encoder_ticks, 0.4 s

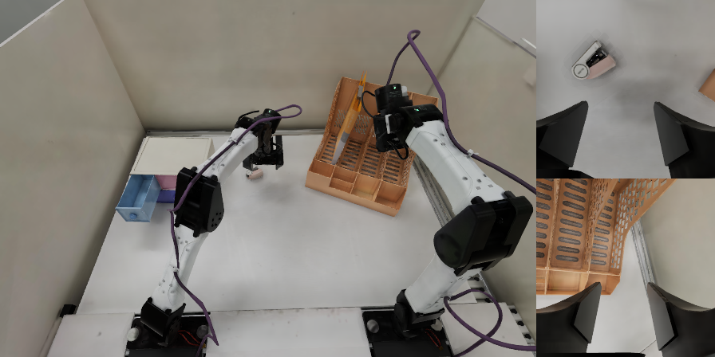R joints 9 98 101 -54 38 0, 416 -344 263, 58 -53 -61, -26 -84 48, 54. L joints -29 140 136 -59 -11 -27, 490 50 96, 48 -6 -88, 0 -100 6, 81. Camera -124 53 795, 62 -2 -78, -3 -100 0
2147,3166,3196,1436,2482,2053,54,1714,3637,3593,1373,1926,1736,81

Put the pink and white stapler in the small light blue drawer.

2147,3166,3196,1436,2482,2053,55,1730,3697,3690,1260,1800,1388,82
